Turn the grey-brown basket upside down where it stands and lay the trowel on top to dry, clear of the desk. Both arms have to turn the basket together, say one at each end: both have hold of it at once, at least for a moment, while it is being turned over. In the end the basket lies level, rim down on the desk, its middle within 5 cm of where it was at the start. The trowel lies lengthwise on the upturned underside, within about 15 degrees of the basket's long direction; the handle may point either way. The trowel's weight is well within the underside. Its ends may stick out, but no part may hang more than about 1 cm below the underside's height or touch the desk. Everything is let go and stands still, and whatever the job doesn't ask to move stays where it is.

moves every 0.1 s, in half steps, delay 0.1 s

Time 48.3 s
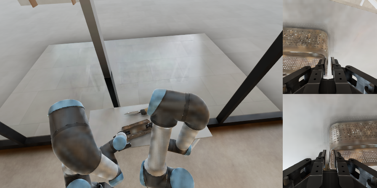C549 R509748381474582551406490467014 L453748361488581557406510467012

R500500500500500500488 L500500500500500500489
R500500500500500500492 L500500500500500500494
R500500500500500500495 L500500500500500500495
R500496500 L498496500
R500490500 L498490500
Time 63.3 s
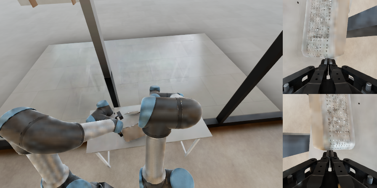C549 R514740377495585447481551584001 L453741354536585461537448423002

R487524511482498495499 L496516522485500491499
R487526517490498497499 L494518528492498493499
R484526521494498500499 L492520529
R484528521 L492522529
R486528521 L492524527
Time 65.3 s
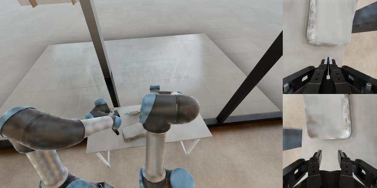C549 R518742384499588452478546586040 L444742358530588463537453420002

R506468504540490501540 L492468501532510524499
R504476504530492500532 L494476502525506516499
R502484502516496501522 L496484502515504509499
R502492502508498501513 L498492500508502505499
R502496500 L498496500
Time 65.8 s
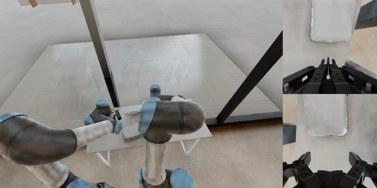C549 R518738385500595469474530592083 L443739359519595476537470412002

hold
hold
hold
hold
hold
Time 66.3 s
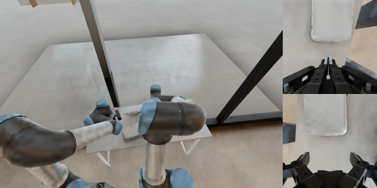C549 R519738385500595470474529592085 L443738359518596477537471412002

hold
R483500541510498499500
R441500628534498498500
R391496709558496500500
R398496689552496500500
R393492681552496502500
R423494621534498502500
R448496576522498502500
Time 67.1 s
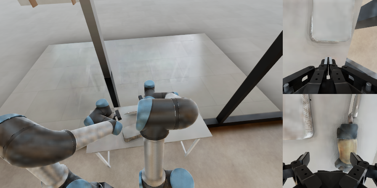C549 R507737409501600492472507596085 L443738359518595477537471412002

R469498542512498501500
R482500521506500500500
R489502511
R494504506
R496504504
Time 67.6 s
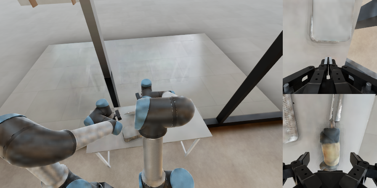C549 R502737416500600500472500596085 L443738359518595477537471412002

hold
hold
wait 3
R502510498 L488496499
R502522498 L478494498
R502522498 L478494498
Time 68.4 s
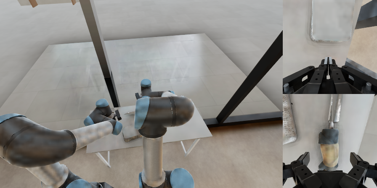C549 R502737416500600500472500596085 L443738359518595476537471412002

R502530498 L472490498
R504534498500498500500 L470490496
R504532498 L470490496
R504534498 L470488496
R504532498 L472488496
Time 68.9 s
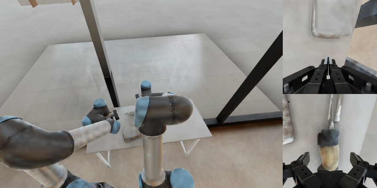C549 R502741416500600500472500596085 L439737358519595476537471412002

R502532498 L474488496
R502530498 L476488496
R502526498 L480490497
R502524496 L482490497
R502522496 L482490497
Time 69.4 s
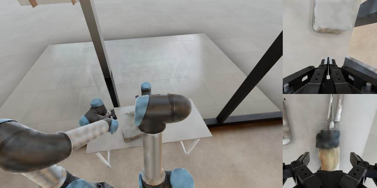C549 R502746417500600500471500596085 L435736358519595476537471412002

R502522496 L484490499
R502520496 L484490499
R502520496 L486490499
R502518498 L488490499
R502516498 L490490499
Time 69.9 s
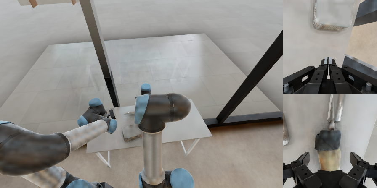C549 R502748416500600500471500596085 L433735357519595476537471412002

R502514498 L490490499
R502512496 L492492499
R502512496 L492492499
R502512496 L492492501
R502512496 L492492501
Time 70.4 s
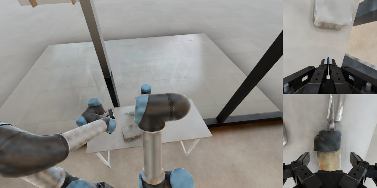C549 R502750417500600500471500596085 L432734357519595476537471412002

R502512496 L494492502
R502512496 L494492502
R502510496 L494492500
R502510498 L494492500
R502510498 L494492500
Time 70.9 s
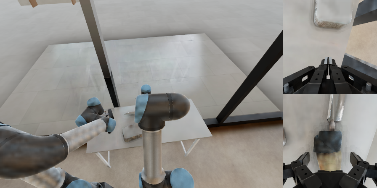C549 R502751416500600500471500596085 L431733357519595476537471412002

R502510498 L494492502
R502510498 L494492502
R502508498 L496492502
R502506496 L496494502
R502504496 L498496500
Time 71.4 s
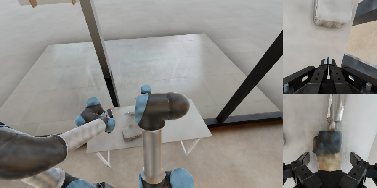C549 R502753417500600500471500596085 L430732357519595476537471412002

R502504496 L498496500
R502504498
R502502498
hold
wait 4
R500500500500500500460 L496498500
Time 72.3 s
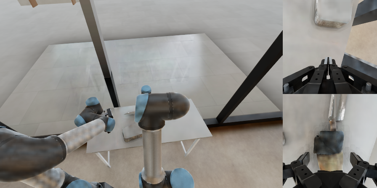C549 R502753416500600500471500596085 L430731357519595477537471412002

R500500500500500500460 L494494500
R500500500500500500460 L490490499
L486486499
R500500500500500500460 L486482501
R500500500500500500460 L486478501
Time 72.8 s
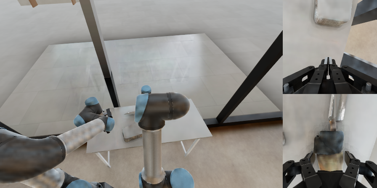C549 R502753416500600500471500596056 L429731357518595476537471412002

R500500500500500500460 L486476501
R500500500500500500460 L486476501
R500496500500500500460 L488474501
R500490500 L488474503
R500480500 L490472503
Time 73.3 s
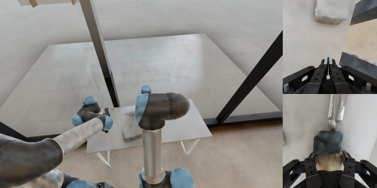C549 R502753416500600500471500596049 L426728356518595476537471412002

R500468500 L490470503
R500456502 L490468503
R500450504 L490466503
R500456504 L492472501
R500454506 L494472502
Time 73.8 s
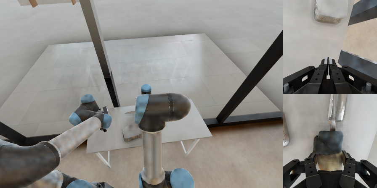C549 R502750415500600499471501596049 L425723356518595476537471412002

R500452506 L496472502
R500448506 L496470504
R500444506 L496468504
R500442504 L496468504
R500442504 L496468504
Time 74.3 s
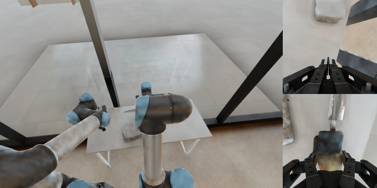C549 R502743416500600499471501596049 L424719356518595476537471412002

R500442504 L498468504
R500442506 L498468504
R500442506 L500468502
R500450506 L500474502
R500462504 L500480502
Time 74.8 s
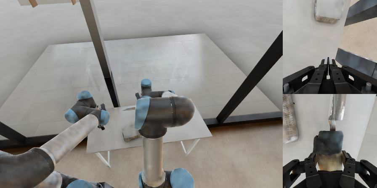C549 R502736416500600499471501596049 L423715356518595476537471412002

R500474504 L500488504
R500482504 L500492504
R500488504 L502496504
R500490504 L502496504
R500492504 L502498502
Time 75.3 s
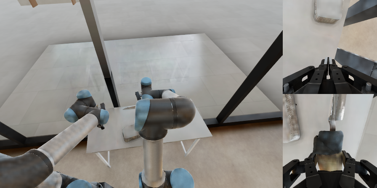C549 R502733416500600499471501596049 L423713356518595476537471412002

R500494504 L502498502
R500496502
hold
hold
hold
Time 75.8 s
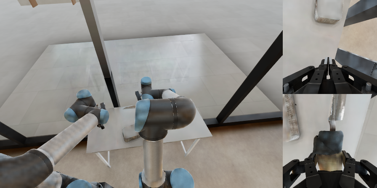C549 R502732416500600500471500596049 L423713357518595477537471412002

hold
R489500481
R463496429500494500490
R432494359500490500490
R407494289500484500490
R421498314500486500490
R421502286500484500490
R433508285500484500490
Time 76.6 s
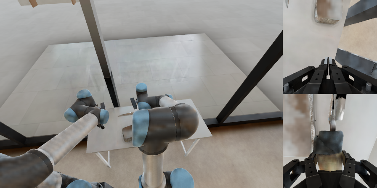C549 R493731396500600500466500594049 L423713357518595477537471412002

R446510310498486500490
R464510359498490500490
R478508410
R490506449
R494504473
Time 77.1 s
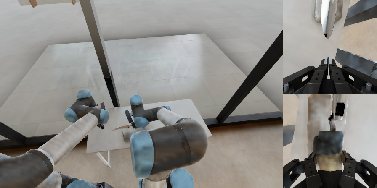C549 R486731372500600500461500592049 L423713357518595477537471412002

R497504486
R498504494
hold
hold
hold
